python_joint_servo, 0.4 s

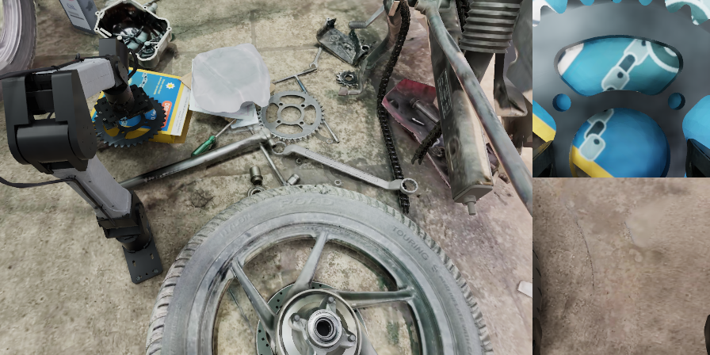R joints -13 77 98 -83 -7 -12, 277 -443 300, 47 1 -88, 1 -100 -1, 98. L joints 71 88 55 -37 -10 -26, 75 722 67, -6 37 -93, 99 16 0, 79. Camera 152 13 771, 22 46 -86, 91 -42 0
right.servo_j([-0.229, 1.348, 1.709, -1.455, -0.119, -0.208])
right.gripper.move(0.098)
left.servo_j([1.247, 1.536, 0.954, -0.644, -0.177, -0.452])
left.gripper.move(0.079)

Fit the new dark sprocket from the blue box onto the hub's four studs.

left.servo_j([1.220, 1.485, 1.021, -0.701, -0.186, -0.439])
left.gripper.move(0.065)
